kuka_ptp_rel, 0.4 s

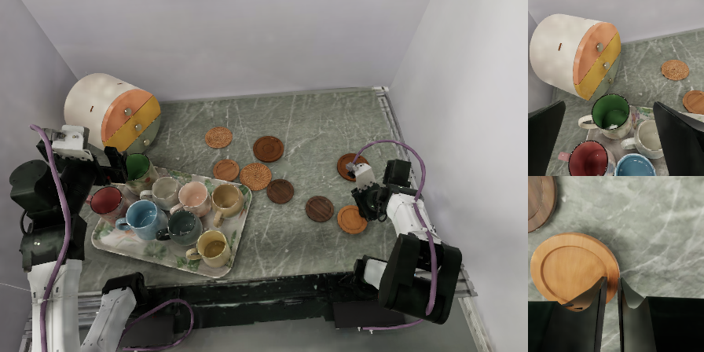R joints -20 68 31 -32 -18 -45, 217 -351 42, 45 17 -88, 46 -89 5, 10. L joints 8 41 53 -21 13 11, 282 314 342, 99 -8 -14, -10 -98 -14, 92. Camera -140 -40 909, 50 -2 -87, -7 -100 -2

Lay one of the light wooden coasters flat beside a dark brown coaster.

R: PTP_REL {A1 -0.24, A2 0.55, A3 -0.75, A4 1.40, A5 -0.20, A6 -0.18}
R: GRIP(0.0)
